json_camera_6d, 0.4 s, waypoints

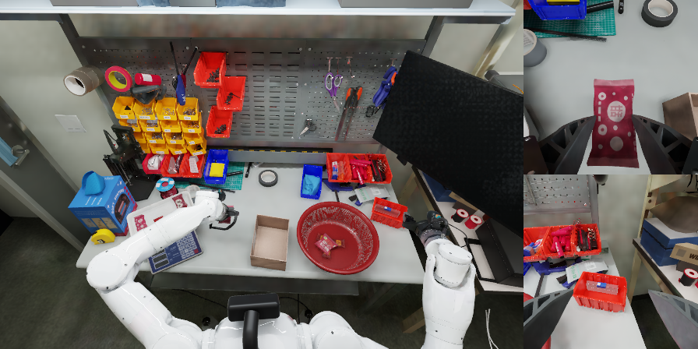R 603 159 1004, 24 -31 92, 97 18 -19, 77. L -158 173 1145, 7 22 97, 99 6 -8, 37. Camera 1120, -2 -67 -74
{"right": {"position": [0.603, 0.159, 1.004], "rotation": [0.109, -0.931, -0.348, 0.965, 0.183, -0.187], "gripper": 0.077}, "left": {"position": [-0.158, 0.173, 1.145], "rotation": [0.080, -0.973, 0.216, 0.994, 0.063, -0.085], "gripper": 0.037}}

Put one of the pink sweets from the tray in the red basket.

{"right": {"position": [0.603, 0.159, 1.004], "rotation": [0.111, -0.931, -0.347, 0.965, 0.185, -0.188], "gripper": 0.077}, "left": {"position": [0.004, 0.198, 1.118], "rotation": [0.318, -0.934, 0.163, 0.926, 0.269, -0.266], "gripper": 0.000}}
